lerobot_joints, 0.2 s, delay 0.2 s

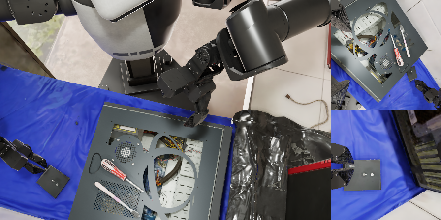R joints -45 -90 77 -103 -52 20 26, 368 -432 77, 32 32 -89, 71 -70 1, 6. L joints 53 129 90 -116 139 76 20, 344 67 438, 18 -41 -89, -91 -41 0, 92. Camera 579 4 1202, -31 5 -95, 18 98 0
{"right_j1.pos": -45.4, "right_j2.pos": -90.4, "right_j3.pos": 77.5, "right_j4.pos": -103.0, "right_j5.pos": -52.5, "right_j6.pos": 19.8, "right_j7.pos": 26.3, "right_grip.pos": 7, "left_j1.pos": 53.4, "left_j2.pos": 129.4, "left_j3.pos": 90.1, "left_j4.pos": -116.1, "left_j5.pos": 138.7, "left_j6.pos": 76.0, "left_j7.pos": 20.5, "left_grip.pos": 100}

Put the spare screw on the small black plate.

{"right_j1.pos": -45.2, "right_j2.pos": -88.7, "right_j3.pos": 77.5, "right_j4.pos": -100.8, "right_j5.pos": -52.1, "right_j6.pos": 19.5, "right_j7.pos": 26.8, "right_grip.pos": 0, "left_j1.pos": 53.4, "left_j2.pos": 129.4, "left_j3.pos": 90.1, "left_j4.pos": -116.1, "left_j5.pos": 138.7, "left_j6.pos": 76.0, "left_j7.pos": 20.5, "left_grip.pos": 100}
